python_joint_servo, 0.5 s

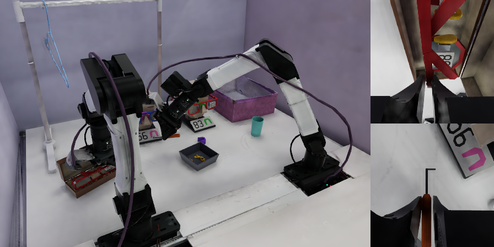R joints 49 121 87 -15 -2 -7, 343 96 76, 40 53 -74, 83 -56 5, 13. L joints 4 92 51 -41 -1 -106, 301 297 39, 13 3 -99, 93 34 13, 10. Camera -466 417 610, 78 -39 -49, -45 -89 1
right.servo_j([0.861, 2.109, 1.527, -0.260, -0.043, -0.123])
right.gripper.move(0.013)
left.servo_j([0.076, 1.611, 0.896, -0.710, -0.025, -1.847])
left.gripper.move(0.010)

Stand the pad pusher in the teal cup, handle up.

right.servo_j([0.780, 1.997, 1.719, -0.850, -0.051, -0.359])
right.gripper.move(0.000)
left.servo_j([0.072, 1.634, 0.887, -0.709, -0.024, -1.852])
left.gripper.move(0.000)
